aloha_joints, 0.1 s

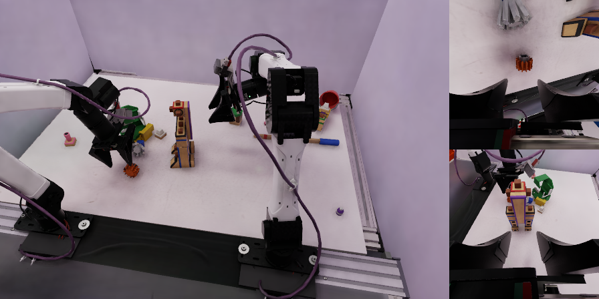R joints 13 112 95 -69 -71 -87, 336 -76 187, -20 93 -31, 98 21 2, 61. L joints -20 76 48 -48 13 -20, 194 184 75, 15 -29 -94, -5 -96 29, 71. Camera -346 -219 727, 70 11 -71, 15 -99 0
[-0.353, 1.329, 0.833, -0.836, 0.233, -0.343, 0.76, 0.233, 1.960, 1.656, -1.203, -1.235, -1.523, 0.66]

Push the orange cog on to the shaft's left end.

[-0.419, 1.388, 0.780, -0.732, 0.195, -0.395, 0.77, 0.319, 1.878, 1.536, -0.942, -1.272, -1.282, 0.65]
